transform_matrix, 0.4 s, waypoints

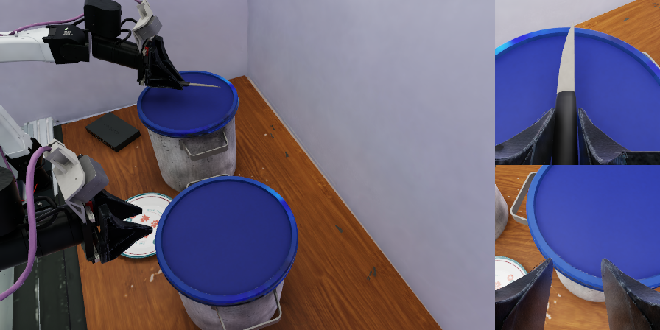R 278 -181 333, 95 18 -27, 19 -98 0, 40. L 444 185 309, 84 -48 -26, -50 -87 0, 17. Camera 319 -508 786, 26 60 -75, 92 -40 0
right matrix: 0.261 0.187 0.947 0.278 0.053 -0.982 0.180 -0.181 0.964 0.003 -0.266 0.333; gripper: 0.040
left matrix: 0.226 -0.495 0.839 0.444 -0.125 -0.869 -0.480 0.185 0.966 0.004 -0.258 0.309; gripper: 0.017

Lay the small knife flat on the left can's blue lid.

right matrix: 0.261 0.187 0.947 0.278 0.053 -0.982 0.180 -0.181 0.964 0.004 -0.266 0.333
left matrix: 0.199 -0.495 0.846 0.444 -0.121 -0.869 -0.480 0.187 0.973 -0.007 -0.233 0.287; gripper: 0.000
